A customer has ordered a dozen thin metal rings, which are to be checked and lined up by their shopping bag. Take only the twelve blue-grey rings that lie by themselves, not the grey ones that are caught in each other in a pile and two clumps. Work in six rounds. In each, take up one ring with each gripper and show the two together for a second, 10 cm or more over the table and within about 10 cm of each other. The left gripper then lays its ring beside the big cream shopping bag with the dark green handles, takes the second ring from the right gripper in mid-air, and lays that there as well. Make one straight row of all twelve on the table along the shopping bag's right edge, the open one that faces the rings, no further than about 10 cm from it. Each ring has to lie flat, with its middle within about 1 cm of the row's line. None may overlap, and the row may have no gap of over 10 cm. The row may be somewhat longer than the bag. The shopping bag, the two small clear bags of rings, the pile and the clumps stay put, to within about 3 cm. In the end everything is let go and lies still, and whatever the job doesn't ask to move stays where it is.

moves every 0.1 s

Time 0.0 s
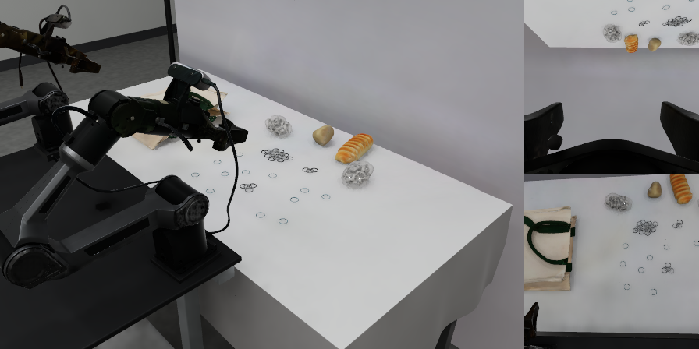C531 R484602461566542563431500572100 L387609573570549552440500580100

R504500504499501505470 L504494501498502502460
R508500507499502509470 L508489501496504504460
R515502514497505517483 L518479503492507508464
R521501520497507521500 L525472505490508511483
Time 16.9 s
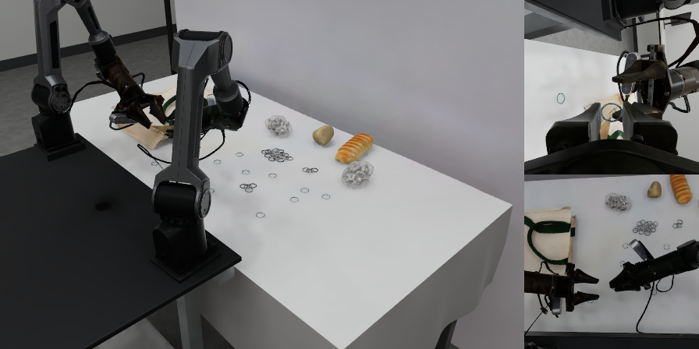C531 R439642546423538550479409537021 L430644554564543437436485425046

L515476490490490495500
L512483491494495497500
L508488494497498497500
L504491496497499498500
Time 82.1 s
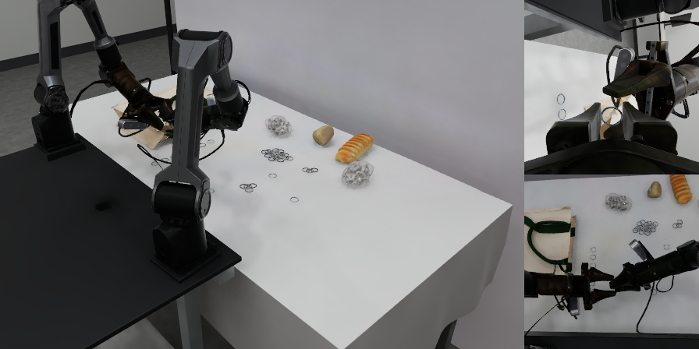C531 R438642546422538550479409537021 L439642546570537439441481422046

hold
L500499500499500499470
L500499500499500499470
L500499500500500499484
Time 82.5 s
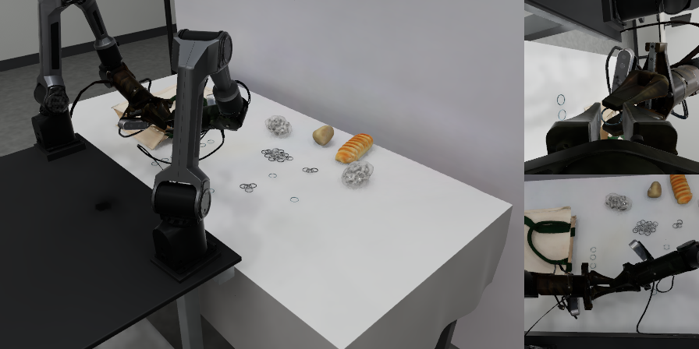C531 R438642546422538550479409537021 L439642546570537439441481421022

L500499499500500499494
L500499499500500499494
L500499499500500500494
L500499499500500500504
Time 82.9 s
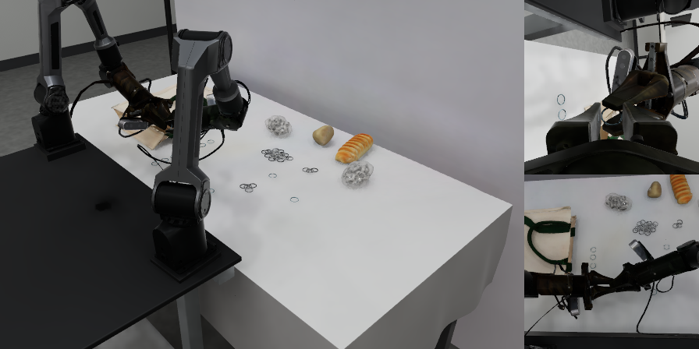C531 R438642546422539550479409537021 L440642546570537439441482421022

hold
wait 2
R500500501500500501515
R500500501500500501515
R500500501500500500510
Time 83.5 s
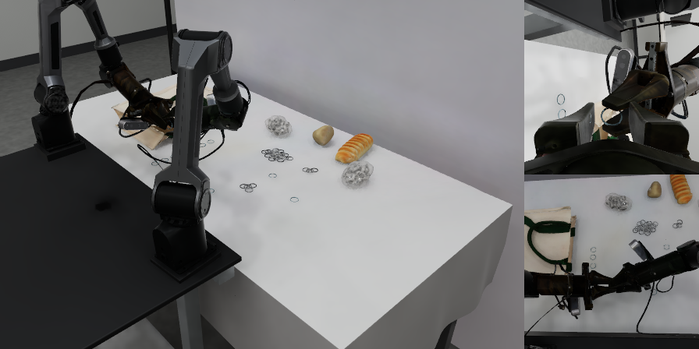C531 R438642546422538550479409537035 L440642546570537439441482421022

hold
hold
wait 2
R523495487 L498501520502502500490
R546490474 L497501541505505501490
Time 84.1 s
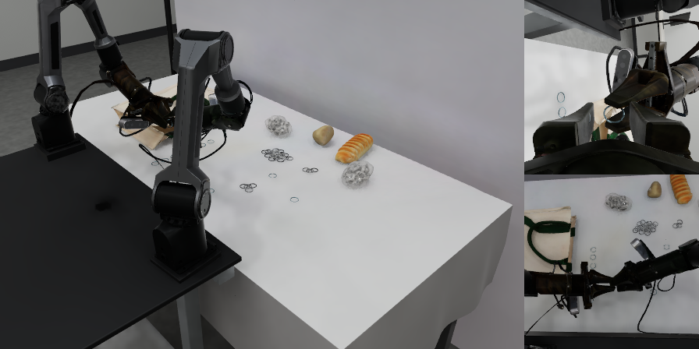C531 R442641545423538551480409536036 L440641549570537439440484422022

R568494465496497490500 L507507551514515502504
R577501460492494481500 L516514550521523504500
R578513463487489470500 L520520543526529505490
R578522467485487464500 L518523540529531506490
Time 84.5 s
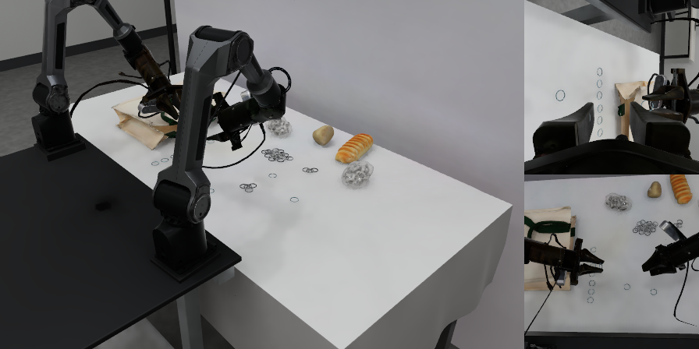C531 R467642534429557542458419541036 L445644566553553434422500438022

R575528471483486460500 L516524536531532507504
R574532473483487457500 L515524535533532507500
R576535475483488456500 L515523535533532506490
R579536476483488455500 L515522536532532506490
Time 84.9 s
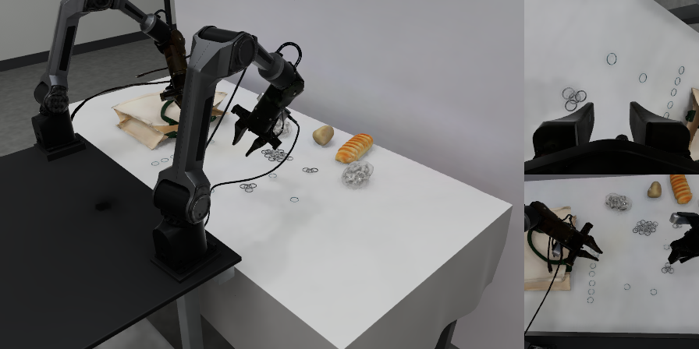C531 R491651526459589519421455543036 L451651577525578443404512474022

R578539477484488457500 L517522537532532505504
R577540479485488459500 L518521539532532505500
R567538483489491468500 L520522541533532505490
R558535488493493476500 L521522543533533504490
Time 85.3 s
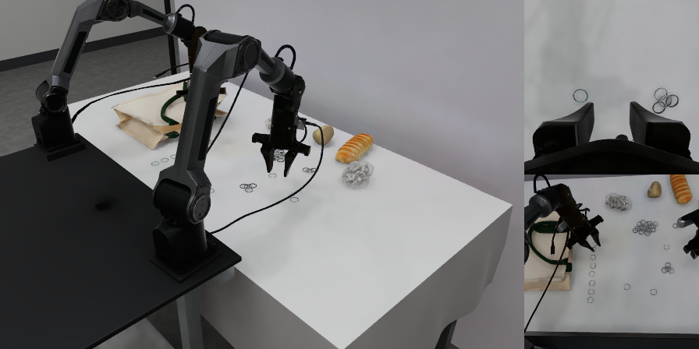C531 R512663519496600499406496535036 L457658589503595469402508515022

R543532492496496485500 L522524545532532504504
R532531494499498492500 L524525546532532503500
R518528497500499496500 L523529543525525502490
R508525500 L524531540519518500490
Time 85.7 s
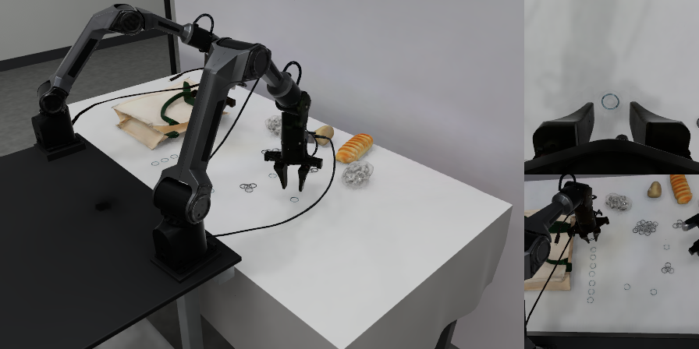C531 R520672517503600497406504533036 L462667601491600498412493547022

R503517501 L519533529512510498504
R502510500 L514534517506505497500
R502505499 L509529509504503497490
R502504498 L507524505503502497490
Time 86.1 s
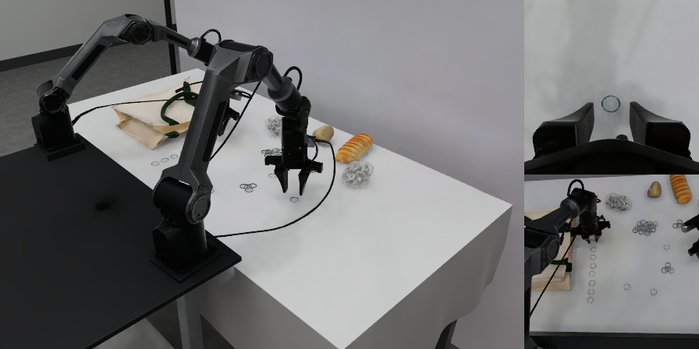C531 R521675517504600497406504533036 L464677605491600503415491552022

R502504498 L506514505503501497504
R502504498 L505508504502501498500
R502503499 L505504504502501498490
R501502499 L505503504502501498490
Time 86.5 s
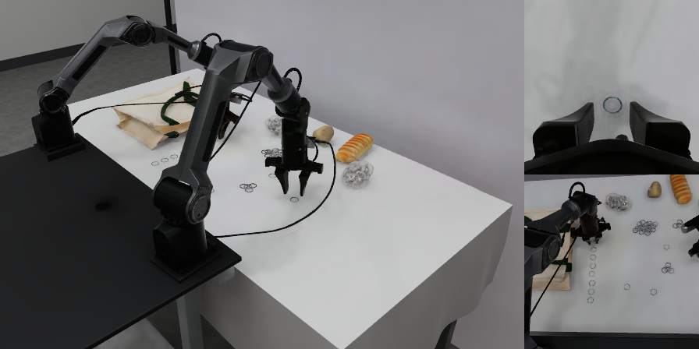C531 R521676517505600497405506532036 L464679605492600504415491552022

L505503504502501498504
L505503504502501498500
L504502504502501498490
L503502502
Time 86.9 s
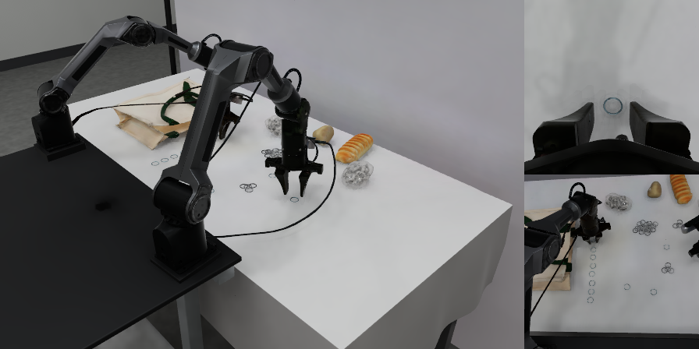C531 R521676517505600497405506532036 L465680606493600506415491553022

L502501501501500499504
hold
L500500499500499500490
hold
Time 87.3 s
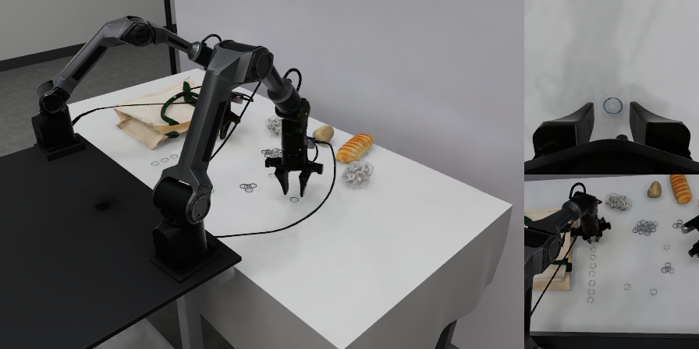C531 R521676517505600497405506532036 L465680607494600506416492553022

L499500500500499500514
L499501500500500500511
L500498500500500500505
L501494500
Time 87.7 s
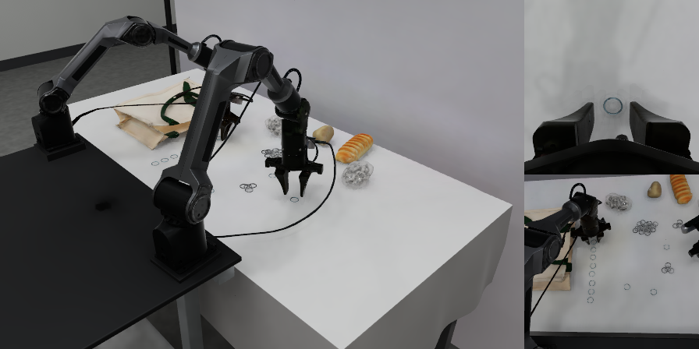C531 R521676517505600497405506532036 L465680606494600506415491553032

L500480488500500500506
L500466475500500500506
L501462444499500499500
L500465419498499499500
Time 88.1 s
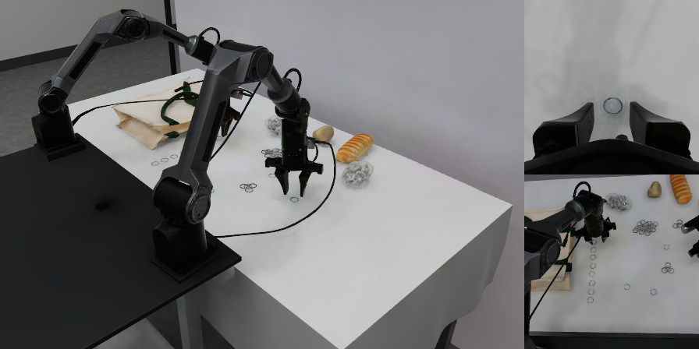C531 R521676517505600497405506532036 L466672596495600507416492553037

L498477405497498498500
L498486403496497498500
L499493408495497496500
L501496412495496495500
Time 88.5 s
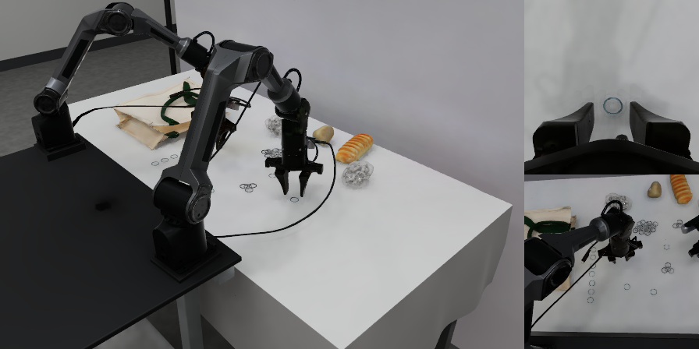C531 R521676517505600497405506532036 L465668564495600504416493553037

L502498416495496495500
L502499418495496496500
L502501429496497497500
L501503438497497497500
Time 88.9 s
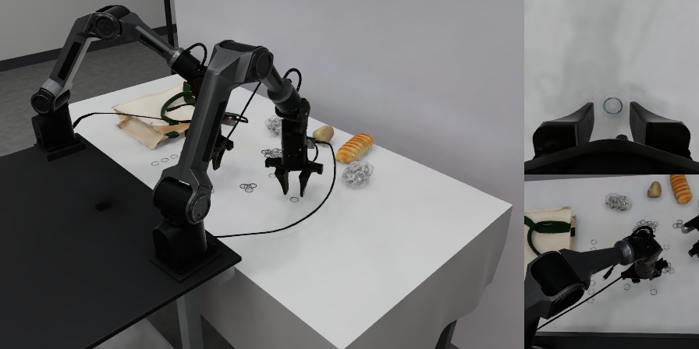C531 R521676517505600497405506532036 L465669539499600502415498552037

L502507454497497498500
L503510465498498499500
L503515484
L503518497
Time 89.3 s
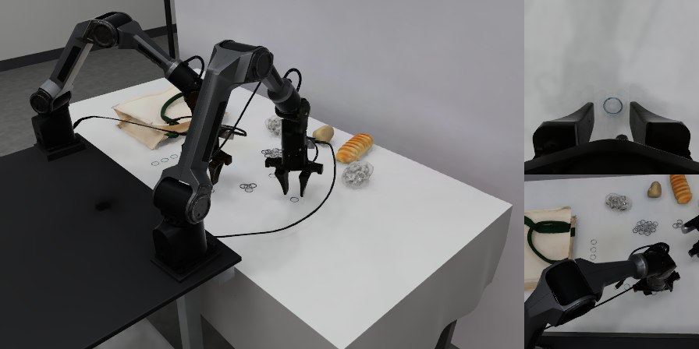C531 R521676517505600497405506532036 L465673529500600501414499551037

L504512502
L502506503
L501502502
hold
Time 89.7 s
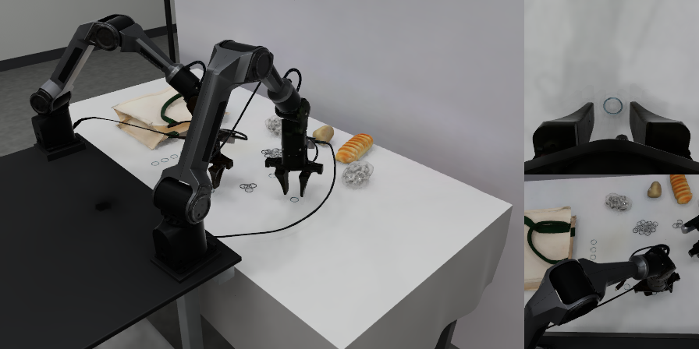C531 R521676517505600497405506532036 L465676529500600501414500551037

hold
hold
hold
hold
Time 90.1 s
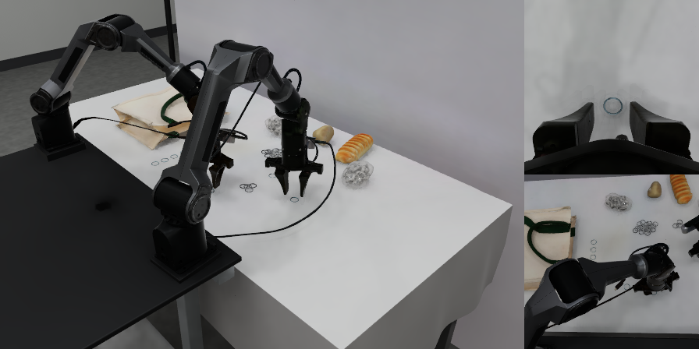C531 R521676517505600497405506532036 L465676529500600500414500550037

hold
hold
hold
R500508500 L499508500
R500516500 L498516500
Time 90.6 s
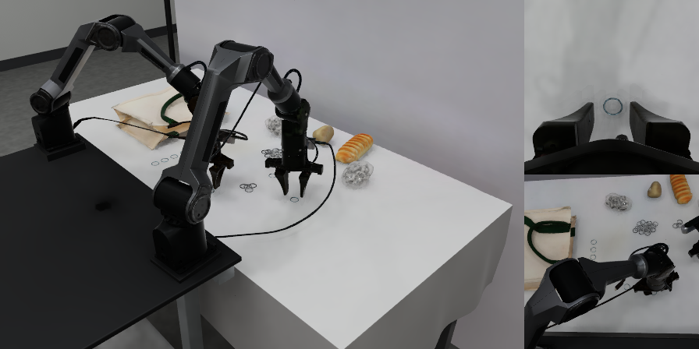C531 R521677517505600497405506532036 L465677529500600500413500550037

R500518500 L499519500
R500517500 L499518500
R500512500 L499513500
R501509501 L500509500
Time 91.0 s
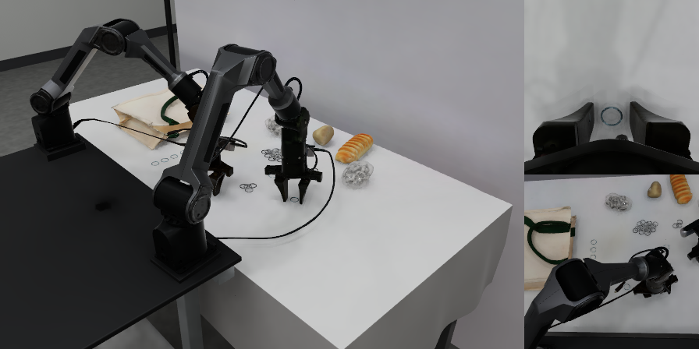C531 R521681517505600497405505532036 L465682529500600500413500550037

R501506501501500499489 L500506500500500499489
R501505501501500499489 L499504500500500500489
R501506500501500499493 L497506501500500501494
R501507499 L497507501
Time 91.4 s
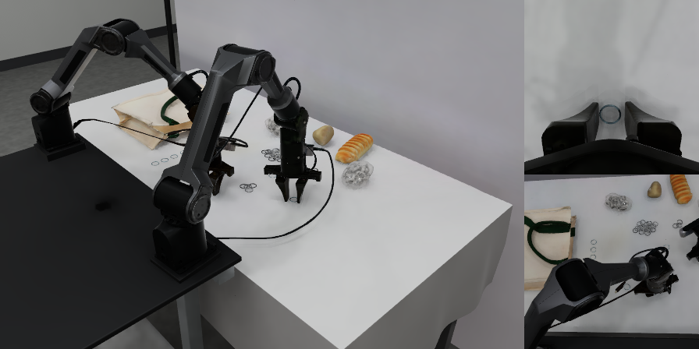C531 R520681517505600498405506531026 L466682529501600499413502550027

R501507499 L497507501
R501507498 L497507501
R501507498500501500494 L497507501501500501494
R501507498500501500494 L497507501501500501494
R501507498 L496507501
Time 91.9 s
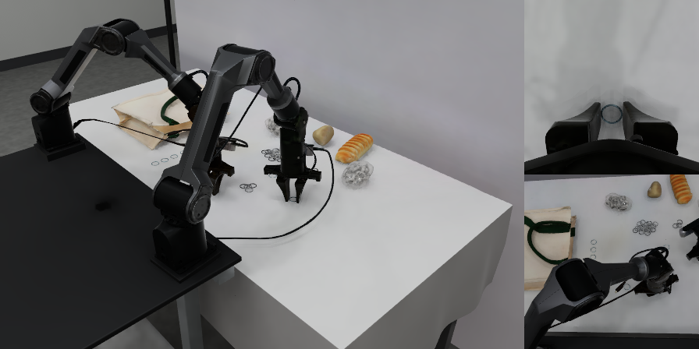C531 R520681518506600498405506532022 L466682529502600499413502550022

R501507498 L496506501
R501507498 L496506501
R501507498 L496506501
R501507498500500500493 L496506501500500501493
R501507498500500500493 L496506501500500501493
R501507498500500500493 L496506501501500501494
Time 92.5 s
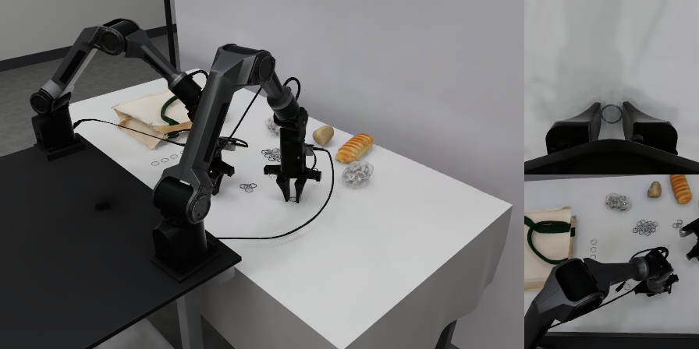C531 R520681518506600498405506532021 L466682529502600499413502550022

R501507498 L496506501501500501504
R501507498500500500504 L496506501
R501502498 L496502501
R501498498500500500490 L496497501
R490483501 L486481510500500501490
R479469504 L477465519
R454455513503503509490 L460451537501500501504
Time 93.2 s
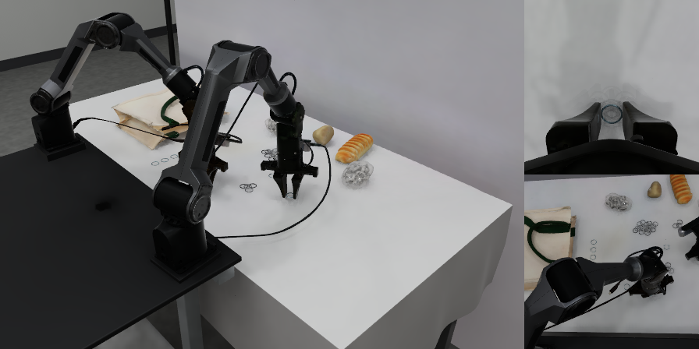C531 R517676518505600499405506532021 L460677532500600499413501550022

R433449520507506518490 L451441551
R420450523511510529490 L444443556501500500490
R416453524513511535490 L443449556
R417456525515511540490 L450456548501502501504
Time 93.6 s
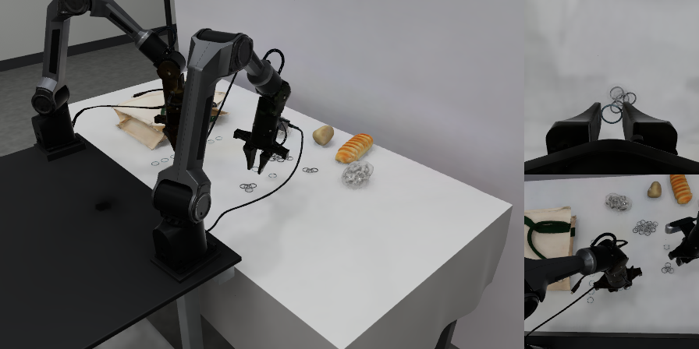C531 R493662526477597510413475542021 L443660550500600499412501548022

R418457525516511542490 L456461542
R419458526518511543490 L465467532501502501490
R420457528518512543490 L471471526
R423458529518511540490 L481477516501501501504
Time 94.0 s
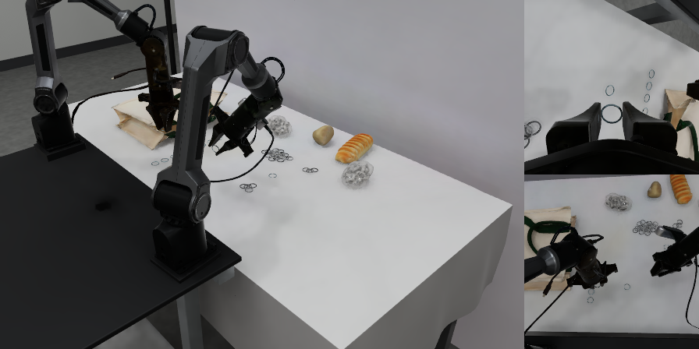C531 R467651533439573531442433546021 L432651561500600500413500549022

R425458530518511538490 L488481509
R435464528516509531490 L494487503501501500490
R445470526514508526490 L497490502
R458482523509505517490 L498492501501501499504
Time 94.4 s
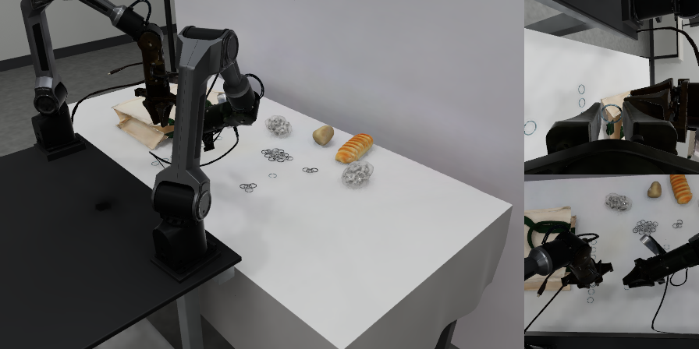C531 R445642542424545547473412540021 L430648562499600500413499549022

R467491521506503510490 L498493501
R480497515504501505490 L498493501501501500490
R491501510503500502490 L498493501
R498499508503500501506 L499495501501501500504
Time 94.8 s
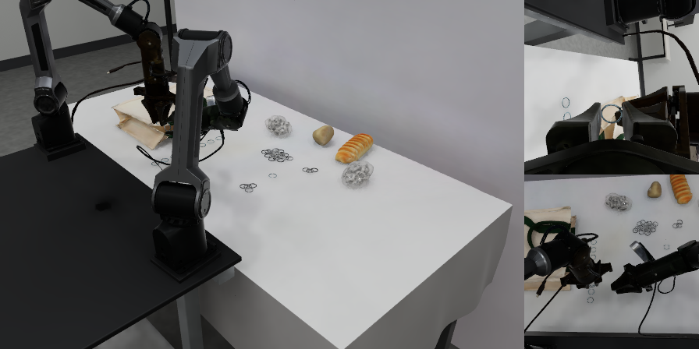C531 R438643544422540548479411540021 L429647562499600500413499549022

R500496507504500500500 L500496501
R500494506504500500500 L502497501500500499490
R500494506504500500500 L502498500
R501494506503500501500 L502499500500500500504
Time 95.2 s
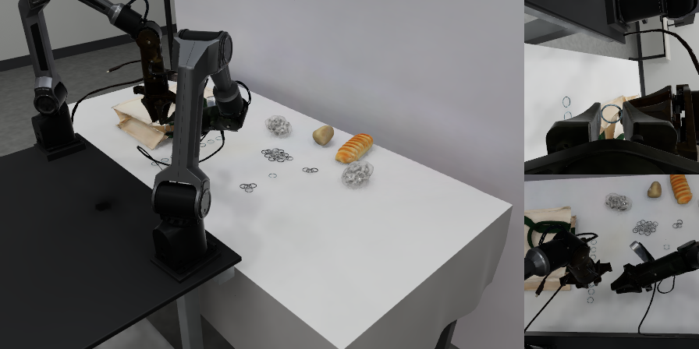C531 R438643545422540549478411539021 L429647562499600500413499549022

R501494506503500501500
R500495504 L501500500500500500490
R499496501
R499497500 L500500500500500500504
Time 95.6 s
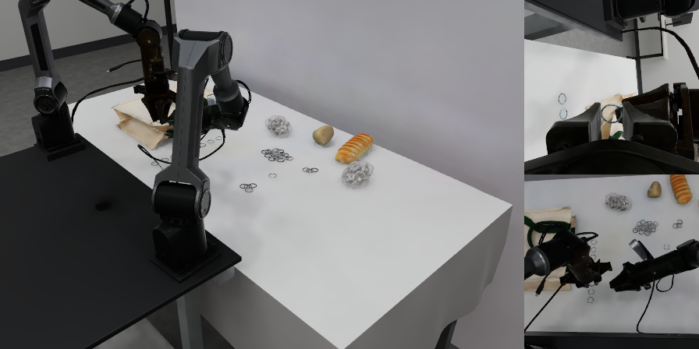C531 R439643546422539550479410537021 L430646563499600500413499549022

R499498500
L500501500500500500490
hold
L500500500500500500504
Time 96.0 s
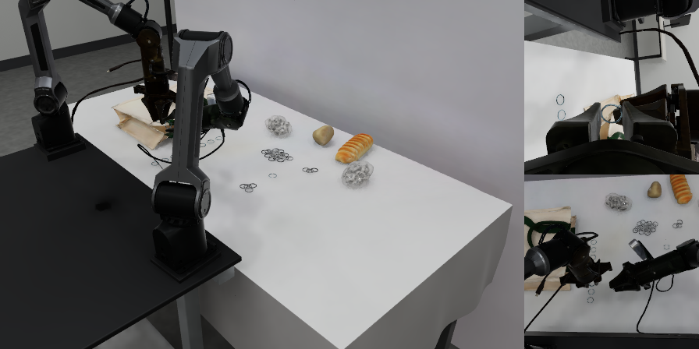C531 R438642546422538549479409537021 L430646563499600500413499549022

hold
L500500500500500500490
hold
L500500500500500500504
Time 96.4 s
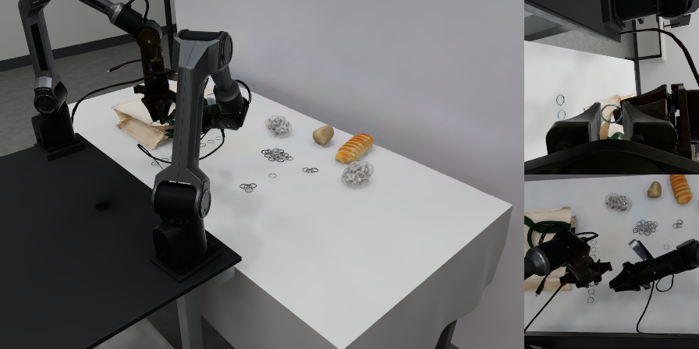C531 R438642546422538549479409537021 L430646563499600500413499549022

L516504518
L532508537501500500490
L544515553502501500490
L548520559503502501504
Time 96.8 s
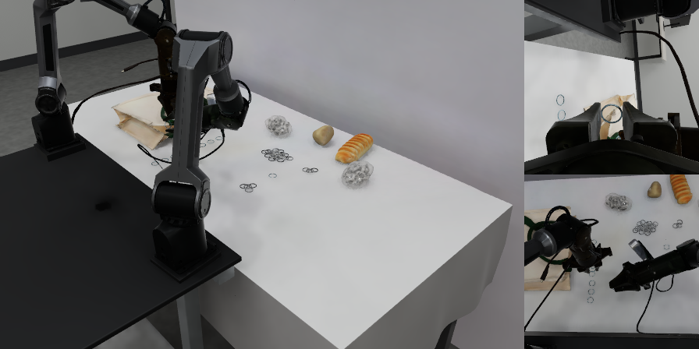C531 R438642546422538549479409537021 L441649574500600501413499550022

L549523561504502501500
L550525562504502502490
L547526560504502502490
L544528557504502502504
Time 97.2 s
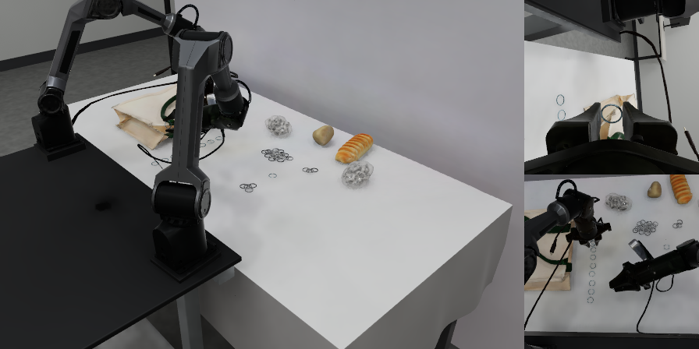C531 R438642546422538549479409537021 L458658595499600505414497551022

L539529551504502502500
L535529547503502502490
L527529537
L520529529501500502504
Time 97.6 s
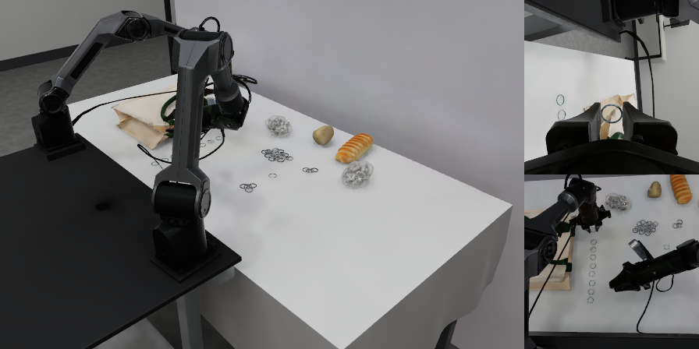C531 R438642546422538549479409537021 L471669609498600508415494552022

L509530517
L502531508500500501490
L498527502
L499522501501500499504
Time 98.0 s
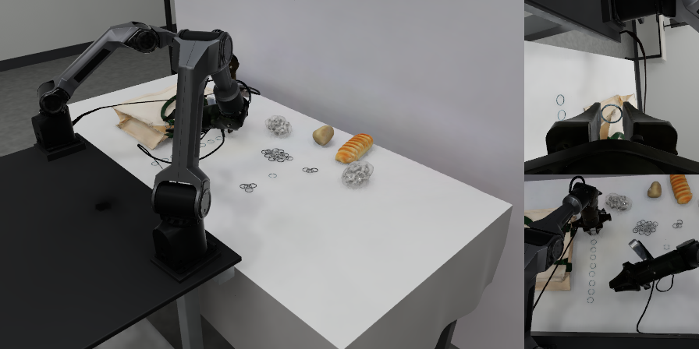C531 R438642546422538549479409537021 L471678611496600508415492553022

L499514501
L499508501501500499490
L500504501
L500503501500499500504
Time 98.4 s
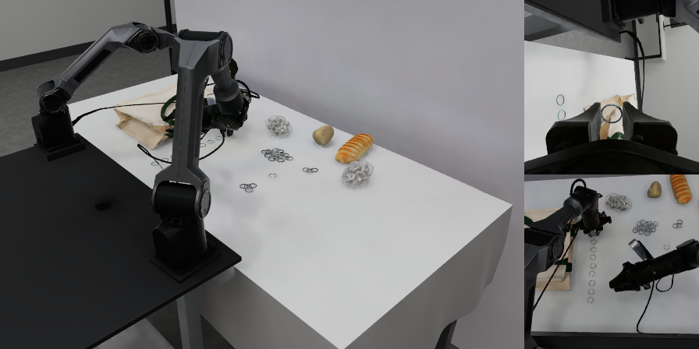C531 R438642546422538549479409537021 L471680611496600509416492553022

L500502501
L500502501500499500490
hold
L501501501500499499504
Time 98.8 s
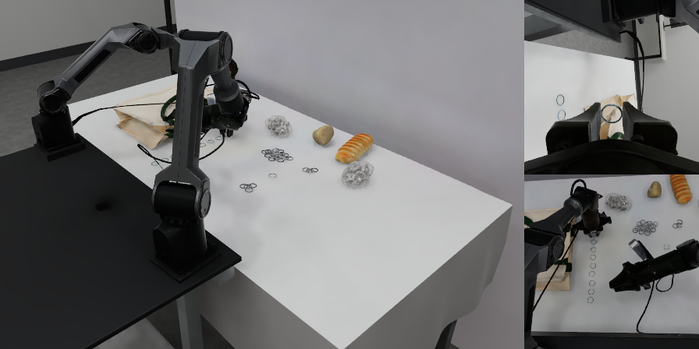C531 R438642546422538549479409537021 L471680611496600508416492553022

hold
L501500501500500499490
hold
L500500501500500500504
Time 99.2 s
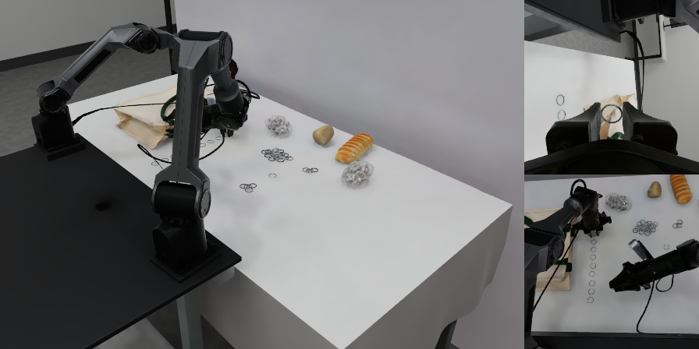C531 R438642546422538549479409537021 L471680611497600509415493553022

hold
L500500500500500500490
hold
L500500500500500500514
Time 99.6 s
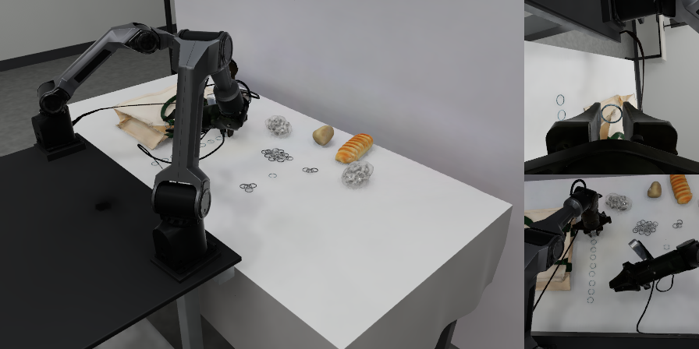C531 R438642546422538549479409537021 L471681611497600509415493553024

L500501500500500500511
L500498500500500500506
L500495500
L496482496499499500500
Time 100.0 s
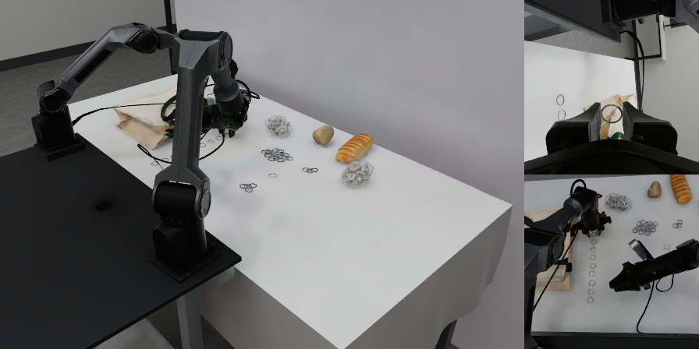C531 R438642546422538549479409537021 L471680611497600509415493553032

L493469491
L482457476489489499514
L472451462480480498514
L466456452471473498507
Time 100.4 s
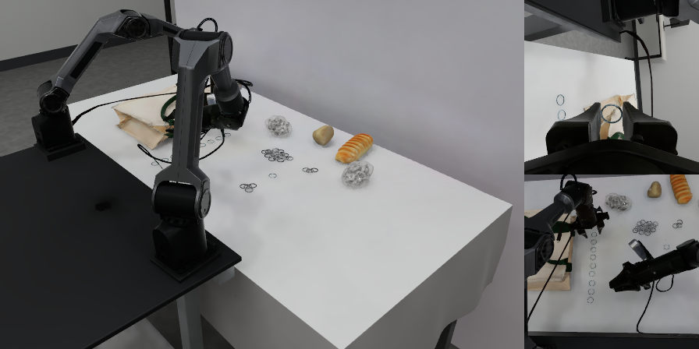C531 R438642546422538549479409537021 L466667604499600497409500542046

L465463450468469498500
L466470453466467498500
L469474455465467497500
L471476456465467497500
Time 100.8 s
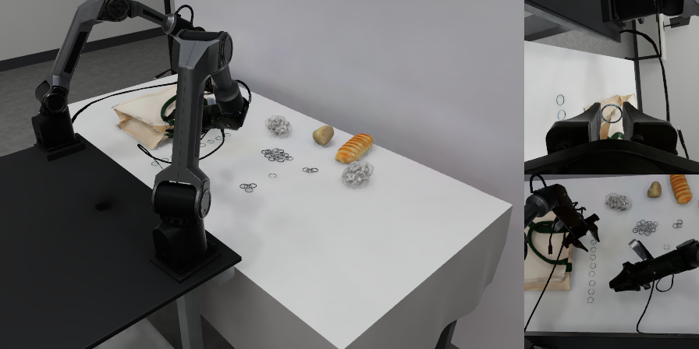C531 R438642546422538549479409537021 L454658590510592463401511503046

L473477456466468496500
L475477455466467496500
L477478457467467495500
L477478456467467495500
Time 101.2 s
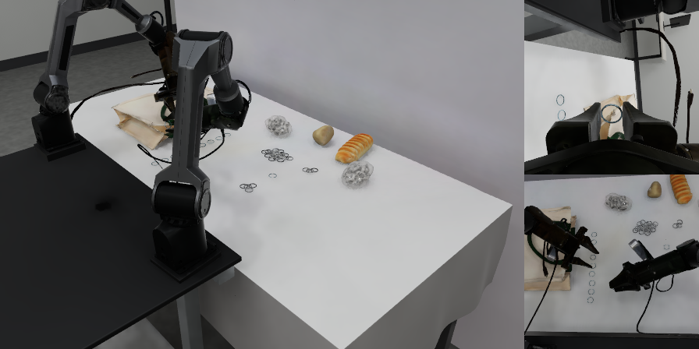C531 R438642546422538549479409537021 L444651575531573439408506461046

L477477456468467494500
L478477454469468494500
L480477453470469494500
L486478454474473494500
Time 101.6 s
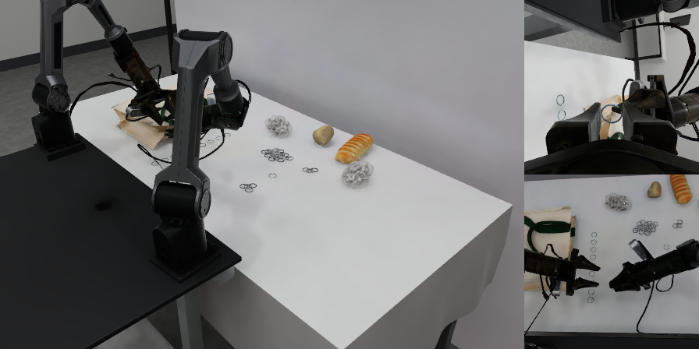C531 R438642546422538549479409537021 L436645559557549434429490430046

L492479455478476495500
L505484463486485495500
L516490470493493496500
L518494483497497496500
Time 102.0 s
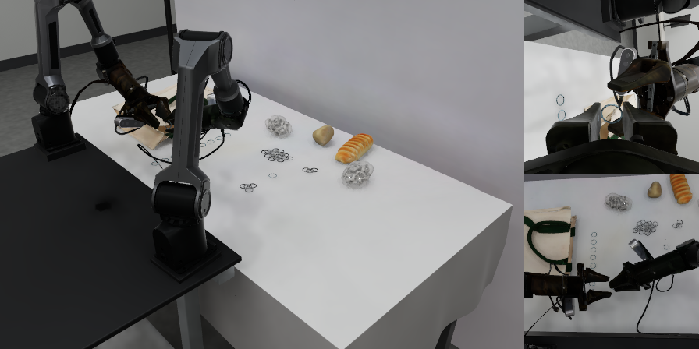C531 R438642546422538549479409537021 L437642548569538439441481422046

L513499493498498497500
L507501497
L503500498
L502499498
